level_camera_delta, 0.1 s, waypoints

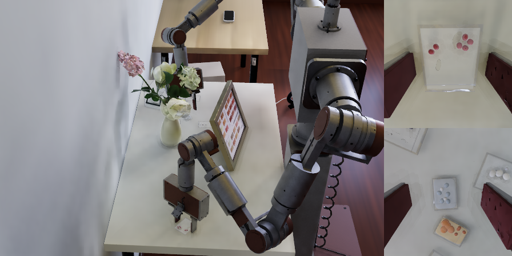R -21 1244 1827, 11 95 -30, -93 -1 -36, 62. L -21 1273 1210, -2 100 -2, -77 0 64, 61. Camera 1289, 0 59 81, 100 0 0

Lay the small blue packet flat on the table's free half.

R502500498500500499499 L500484500500501500499
